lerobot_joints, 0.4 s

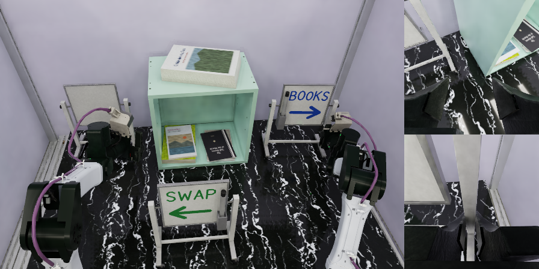R joints -24 133 78 50 -18 -3, 592 -509 92, 99 -10 -8, -10 -100 0, 16. L joints -5 100 66 14 20 8, 508 211 170, 85 -41 -33, -44 -90 -1, 76. Camera -261 44 926, 73 -6 -68, -9 -100 0
{"right_j1.pos": -24.2, "right_j2.pos": 133.1, "right_j3.pos": 77.8, "right_j4.pos": 50.1, "right_j5.pos": -18.2, "right_j6.pos": -2.9, "right_grip.pos": 18, "left_j1.pos": -5.2, "left_j2.pos": 100.5, "left_j3.pos": 65.6, "left_j4.pos": 14.0, "left_j5.pos": 19.7, "left_j6.pos": 8.2, "left_grip.pos": 88}

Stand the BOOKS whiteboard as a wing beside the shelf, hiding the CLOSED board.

{"right_j1.pos": -27.4, "right_j2.pos": 129.8, "right_j3.pos": 70.5, "right_j4.pos": 54.8, "right_j5.pos": -26.3, "right_j6.pos": -2.7, "right_grip.pos": 0, "left_j1.pos": -10.7, "left_j2.pos": 95.7, "left_j3.pos": 71.7, "left_j4.pos": -2.2, "left_j5.pos": 23.8, "left_j6.pos": 12.5, "left_grip.pos": 88}
